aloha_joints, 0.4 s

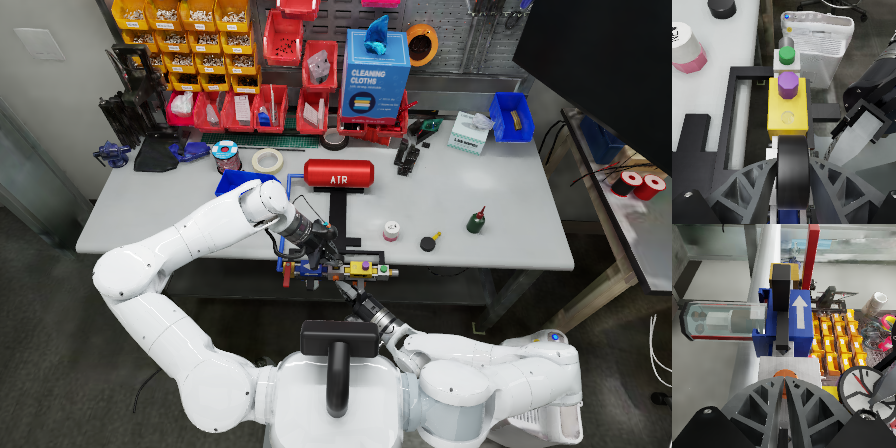R joints -47 -26 -14 -121 -39 25 -34, 359 12 26, 68 73 0, 0 0 100, 0. L joints -18 -38 17 -103 -61 35 -52, 397 21 93, 1 -58 -81, -100 -2 0, 18. Camera -143 2 1061, 56 2 -83, 5 -100 1
[-0.314, -0.666, 0.293, -1.791, -1.064, 0.603, -0.912, 0.23, -0.816, -0.457, -0.238, -2.114, -0.683, 0.431, -0.591, 0.00]

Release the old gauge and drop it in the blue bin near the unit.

[-0.379, -0.664, 0.270, -1.778, -1.079, 0.655, -0.968, 0.00, -0.812, -0.457, -0.237, -2.114, -0.678, 0.431, -0.590, 0.00]
